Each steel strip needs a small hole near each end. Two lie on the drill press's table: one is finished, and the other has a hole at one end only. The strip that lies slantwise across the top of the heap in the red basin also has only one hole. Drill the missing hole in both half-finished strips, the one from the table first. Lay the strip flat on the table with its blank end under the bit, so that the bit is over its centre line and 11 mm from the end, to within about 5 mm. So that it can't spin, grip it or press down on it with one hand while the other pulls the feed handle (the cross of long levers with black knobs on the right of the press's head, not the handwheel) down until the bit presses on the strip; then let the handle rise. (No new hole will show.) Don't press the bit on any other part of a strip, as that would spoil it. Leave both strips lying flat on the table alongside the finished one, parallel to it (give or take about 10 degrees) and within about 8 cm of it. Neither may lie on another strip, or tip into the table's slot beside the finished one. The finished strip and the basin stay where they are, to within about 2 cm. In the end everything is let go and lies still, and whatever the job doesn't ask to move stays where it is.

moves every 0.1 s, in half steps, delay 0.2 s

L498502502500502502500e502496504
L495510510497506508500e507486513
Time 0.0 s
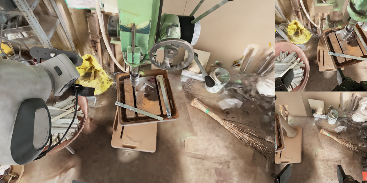C561 R617628290510588547598499481089e575582145 L450629323508588548598502481089e444579173

L488522521497512518500e516468529
L483532535494518526500e526452548
L479540540492524529500e531444561
L478550544487532533500e532440577
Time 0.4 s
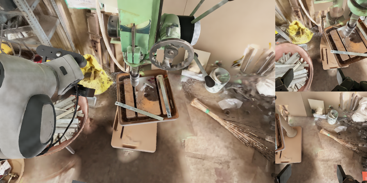C561 R617628290510588547598499481089e575582145 L448633327502589545595512472089e446574178

L480562549485538537500e533438591
L486576551481544537500e532438605
L490586551479552534500e527444618
L496598550476556530500e518452628
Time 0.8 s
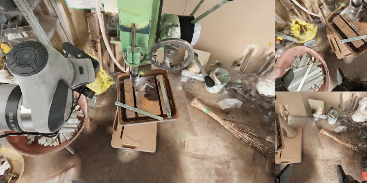C561 R617628290510588547598499481089e575582145 L444650337488593534572531438089e452561199

L506608545476560524500e511462633
L517616539474564520500e503474637
L526620530475564514500e495486636
L534620523477564508500e487498633
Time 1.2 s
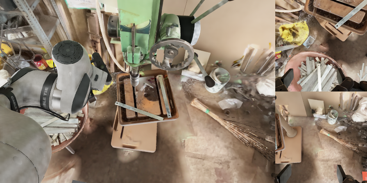C561 R617628290510588547598499481089e575582145 L446671344485596523534527410089e454554223

L545618516480562502500e480508625
L548610506482558497500e475516614
L554598500485554493500e472522602
L554586496489548491500e473526588
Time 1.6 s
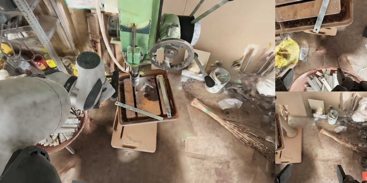C561 R617628290510588547598499481089e575582145 L456696346490599513487512402089e450555249

L553570494491542489500e470526574
L544554496493532489500e471524558
L534536497497522492500e481518541
L520518498498514496500e490510521
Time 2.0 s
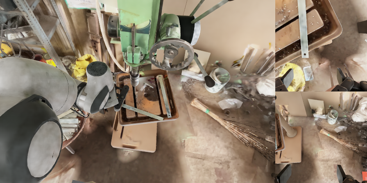C561 R617628290510588547598499481089e575582145 L468713345502600506456506411089e445560266

L506506500e495504508
hold
hold
hold
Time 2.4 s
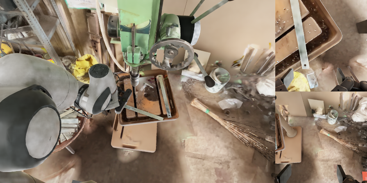C561 R617628290510588547598499481089e575582145 L469715345503600506452506412089e443562269

hold
L513512519498494500460
L527524536494488502460
L527534536494490504460
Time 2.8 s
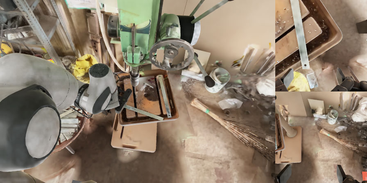C561 R617628290510588547598499481089e575582145 L470715345503600505454506411086e443563271

L516534525496494504460
L501526510500498502470
L500522504502500500479
L500516502502500500488
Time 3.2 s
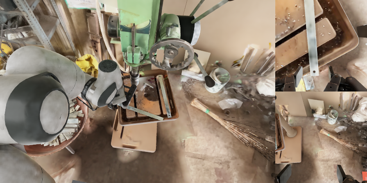C561 R617628290510588547598499481089e575582145 L474722351502600502458502409044e443568280

L500514500
R487504513503496516500 L500508502
R476506528506490531500 L500506502
R471506538507486537494 L500502502500500500463
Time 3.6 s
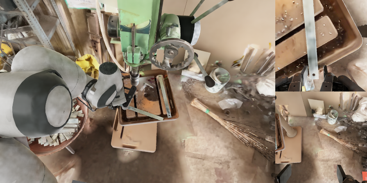C561 R616629291506588547598503481089e578581146 L474725351502600502458503409037e443570282

R473506538507488537494 L500502502500500500463
R471506534507488535493 L500502502500500500466
R473506534507488535500 L500502500500500500476
R471504536505488535495 L500502500500500500480
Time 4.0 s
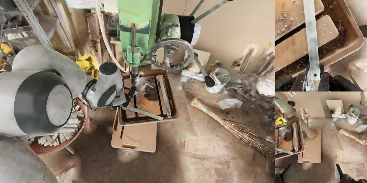C561 R610630298478583551595531491083e590577149 L474725351502600502458503409020e443570282

R471504536505488537500 L500500500500500500480
R471502534507488537495 L500496500500500500480
R471504532509488535500 L500490500
R469502532507488535495 L491488481500486500490
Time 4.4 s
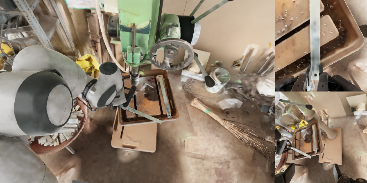C561 R603631305453572551583555500078e604575155 L474725351502600502458503409020e443569282

R467502532507488535500 L481486460500472500490
R469502532507488537494 L476492448500466500490
R470502530507490537500 L478494452500466498490
R470502530507490535494 L483496459500466500490
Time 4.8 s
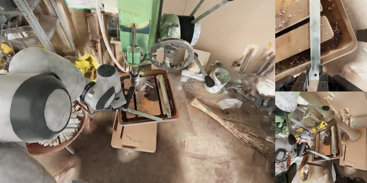C561 R595632311429550550563577511070e621576163 L470724343501600502478502402020e444566277

R466500529507488535500 L485494461500466500490
R466500527507488537495 L489494463498466500490
R468498526507488537500 L489496463498464500490
R466496523507488535495 L491498463500466500490
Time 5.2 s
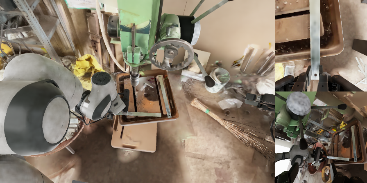C561 R588632317415527545539590519065e635581172 L467724335501600500505500400020e446563273

R466496523507490535500 L495496463500466500490
R466496523507490537495 L497496464500466500490
R466496521507490537500 L497496466500466500490
R458496525506492525500 L503498464502464500490
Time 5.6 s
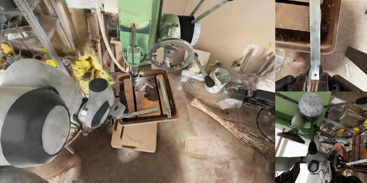C561 R581632321408505539516596524060e647588182 L465724328501600499528499404020e447562269

R450496528503496512500 L503498464502464500490
R441494529 L507496468502466500490
R442494527 L507496468500466500490
R450496522 L510498471500466500490
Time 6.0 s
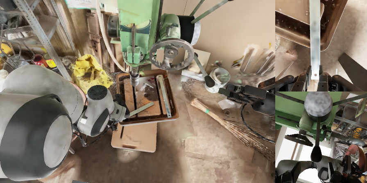C561 R570631326407493535503596527058e656596192 L466724320501600500553500415020e449560266

R459496517 L512498471502466500490
R481496509 L514498475502466500490
R496498502 L514498475502466500490
R504498500500500500460 L516498479502466500490
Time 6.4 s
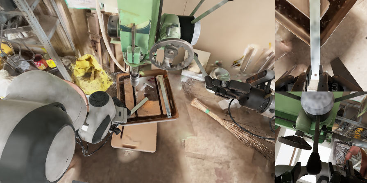C561 R562630329407493535503596527058e657597198 L468724313501600500576500435020e452559263

R500498498500500500460 L518498481502472500490
R498500500500500500460 L513498487500480500490
R498500500500500500460 L509496493500482500490
R500500500500500500465 L509498493500482500490
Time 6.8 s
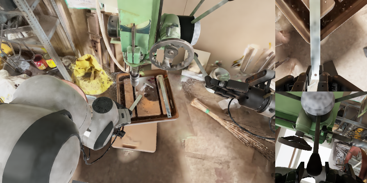C561 R562630329407493536503596527034e657597198 L471724310500600501586500449020e453558262

R500500500500500500468 L513498491500482500490
R500500500500500500468 L513498493502484500490
R500500500500500500468 L504500496500492500490
L502504498498498502490
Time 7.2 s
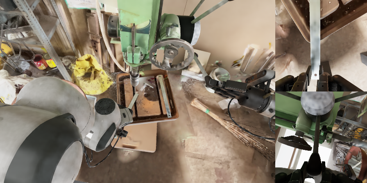C561 R562630329407493536503596527032e657597198 L473724308500600500592500461020e455558262

hold
hold
hold
hold
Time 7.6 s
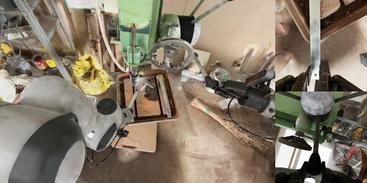C561 R562630329407493536503596527032e658598199 L474725308500600499592500462020e455559262

hold
R499522508514500499490 L498498500
R501544516528500496490 L496498502
R502564526536500497490 L496500502
R504564530536500497490
R503560536536500497490
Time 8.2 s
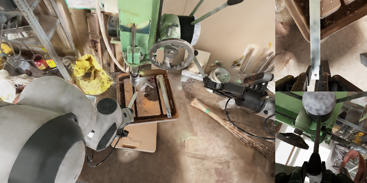C561 R562637332407489534505590544032e661606203 L473725308499600499592500462020e455559262

R503558538536500497490
R504554544537500495490
R504552546537498495490
R506548553537498495490
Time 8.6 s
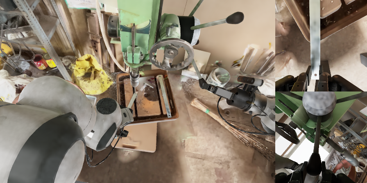C561 R563649339406482530507574567032e665621214 L473725308499600499592500462020e455559262

R506544555537500495490
R503524534520500498490
R503518532518500497490e491504541
R503518534520500496490e488494545
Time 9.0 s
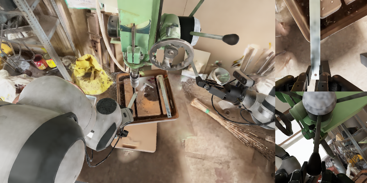C561 R564657348406478525509555583032e665632226 L473725308499600499592500462020e455559262

R505520539520500498490
R503514532516500499490
R504510526512502499490
R504508524512502499490e489488533
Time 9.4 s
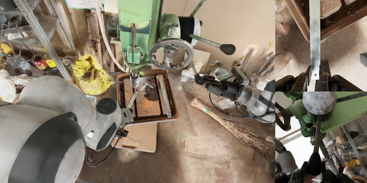C561 R565661353405477521509544589032e663633232 L473725308499600499592500462020e455559262

R502506522510502499490e487476533
R503504518
R503504516504500498490
R503504518506500500490
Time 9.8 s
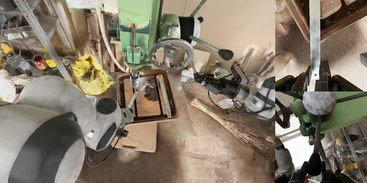C561 R565662356405476520510537592032e662633236 L473725308499600499592500462020e455559262

R504504520508500499490e488490527
R503502518506502498490e490480523
R503502516
R503502514
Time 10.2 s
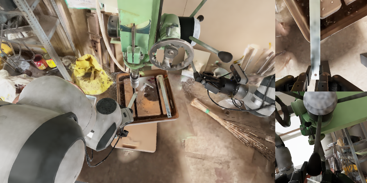C561 R565663357405475518509534594032e661633239 L473725308499600499592500462020e455559262

R503502514
R503502514
R503502514
R503502514
R503502514
R503502514
R503502514
R503502514
R503502514
R503502514
R503502514
R503502514
R500494494488502501490
R498484474476502502490
R496472454466504503490
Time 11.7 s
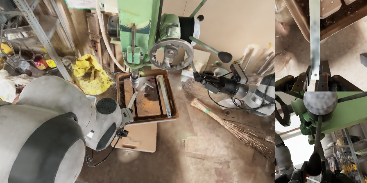C561 R565663357405475519509536593032e661629237 L473725308499600499592500462020e455559262

R494464445462504503490
R496460450462504503490
R496458452462502501490
R496454456462502501490
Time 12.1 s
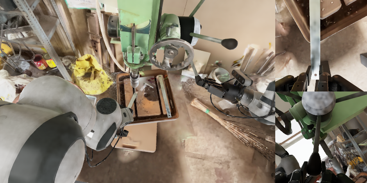C561 R564655344406479526507563577032e662617225 L473725309499600499592500462020e455559262

R495450457462502501490
R497448464462502503490 L498494500502500500490
R497446466462502503490e477434440 L498490498504500502490
R496442470460502503490e473436440 L525488510504494502490
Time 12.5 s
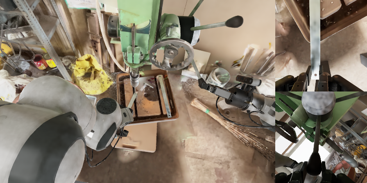C561 R563644335406484532505583556032e659602212 L473725308499600500592501462020e456559261

R498440474460502503490 L554490522502486500490
R498446480466502501490 L570492532500486500490
R499452486470500502490 L564496529500486500490
R500476494484500501490 L562496529500484502490
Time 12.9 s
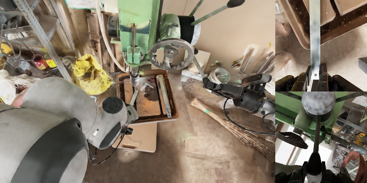C561 R562632329407491535502595531032e654591202 L483722313499600502596501471020e458559261

R500494500 L564496529498484502490
R500496500 L566496531498486500490
R500496500 L562498531500486500490
R500496500 L560500529500486500490
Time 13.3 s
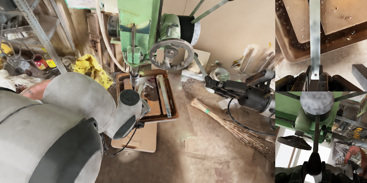C561 R562630329407494536503596526032e651587200 L495722318499600501598502480020e463561264

R500496500 L564500531500486502490
R500496500 L564500533500484502490
R500496500 L562502533500486500490
R500496500 L562502533500486500490
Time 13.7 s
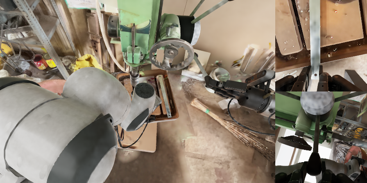C561 R562630329407493536503596526032e651587200 L510722325498600501600502493020e468564269

R500496500 L560502533500486500490
R500496500 L558502531500488502490
R500496500 L548502526500488502490
R500496500 L536502523498490502490
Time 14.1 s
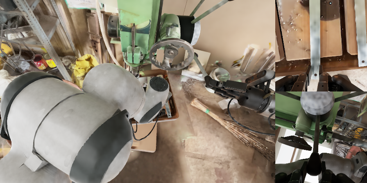C561 R562630329407493536503596526032e651587200 L521722331499600501600501502020e473568272

R500496500 L519500512
R500496500 L515500509500498500490
R500496500 L517500509500496500490
L523500512
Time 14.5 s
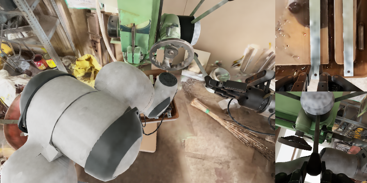C561 R562630329407493536503596526032e651587200 L526723334498600500600502507020e476571275

L519502510500496500490
L515500507
L511500507500498500490
L511500509
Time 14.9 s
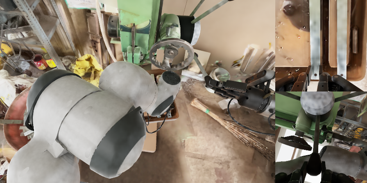C561 R562630329407493536503596526032e651587200 L530723336498600500599502510020e478572276

L506502504496498502490
L504506500494498500490
L504504500
L502502502
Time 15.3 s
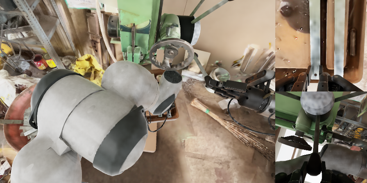C561 R562630329407493536503596526032e651587200 L531724337498600498599502511020e478573277

hold
hold
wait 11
L500500500500500500514
L500500500500500500511
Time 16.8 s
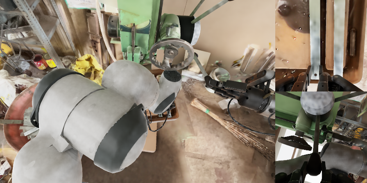C561 R562630329407493536503596526032e651587200 L531724337499600498599502511020e478574277

L500500500500500500511
L500500500500500500505
L502488480
L503474460
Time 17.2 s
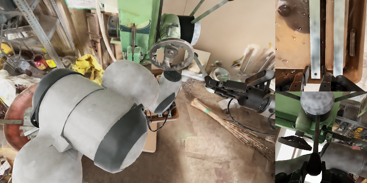C561 R562630329407493536503596526032e651587200 L531724337499600498599502511031e478572275

L493470441
L481478438
L464488447500494500500
L457488454502488500500
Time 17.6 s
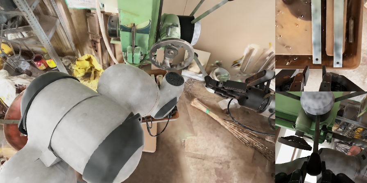C561 R562630329407493536503596526032e651587200 L530719327498600497599502511031e476568270

L444488473502480498500
L437492489504474498500
L432498503502472498500
L435498505502472498500
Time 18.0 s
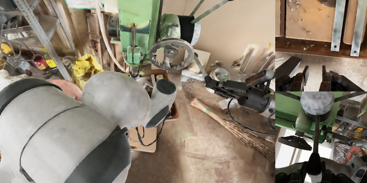C561 R562630329407493536503596526032e651587200 L519717321499600498597501525031e471563264

L437496507502472498500
L435496509504472498500
L435496509504470498500
L435496509504470500500
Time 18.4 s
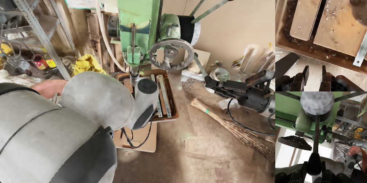C561 R562630329407493536503596526032e651587200 L505716323500600500589500546031e466561262

L435496507502472500500
L437496509504472500500
L433498509504472500500
L435498509504472500500
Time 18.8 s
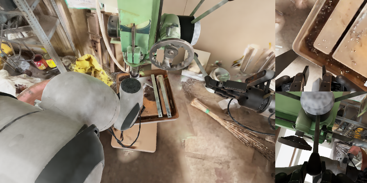C561 R562630329407493536503596526032e651587200 L489716325500600502574499567031e461559260

L435496509502470500500
L435496511504472500500
L435498509504472500500
L435498509504472500500
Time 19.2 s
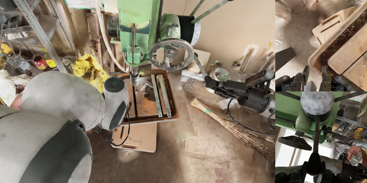C561 R562630329407493536503596526032e651587200 L475715327499600504557497582031e457558259

L435498509502472500500
L435498511502472502500
L437502511502472502500
L437504513504472502500
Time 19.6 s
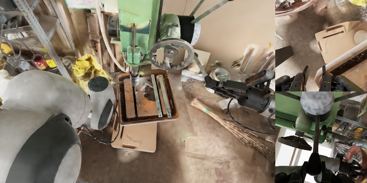C561 R562630329407493536503596526032e651587200 L463715329498600505540496592031e453557259

L435506515504470502500
L435508515502470502500
L436508519502472502500
L438508519502472502500
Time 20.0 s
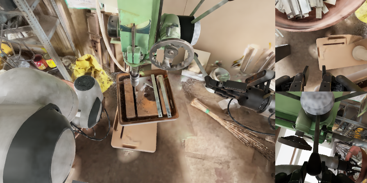C561 R562630329407493536503596526032e651587200 L449716332496600506518495598031e451558261

L440510517502472502500
L438510519502472502500
L438512521502472502500
L438514521502472502500
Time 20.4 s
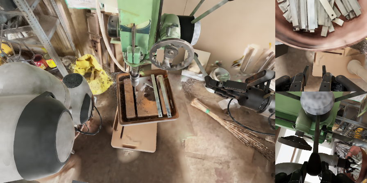C561 R562630329407493536503596526032e651587200 L436717336493600506496494600031e449560266

L440516521502472502505
L440516521502472502505
L442518523502472502500
L442518523502472502500
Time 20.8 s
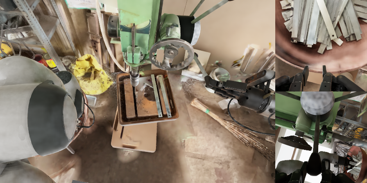C561 R562630329407493536503596526032e651587200 L421720341490599505472492596036e448564273

L467512513500486502500
L471512512500488502500
L471512514502482500500
L461514515500484502500
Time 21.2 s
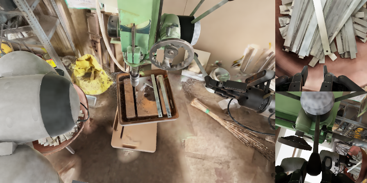C561 R562630329407493536503596526032e651587200 L414722344488599504460491591036e447567278

L479510510500492500500
L489506507500492500500
L483508507500490500500
L481510507500492500500
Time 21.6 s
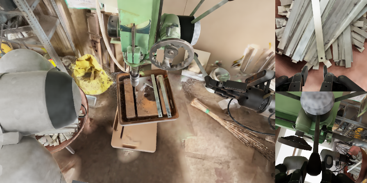C561 R562630329407493536503596526032e651587200 L408724346488599504452491587036e447569281

L485508507500494500500
L490506505500494500500
L488506505500494500500
L488506505500494500500
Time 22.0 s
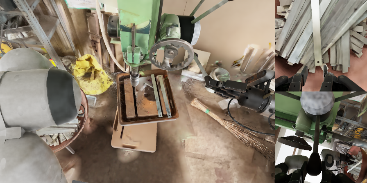C561 R562630329407493536503596526032e651587200 L405726347487599503448490585036e446570283

L488506505500494500500
L496504504
hold
hold
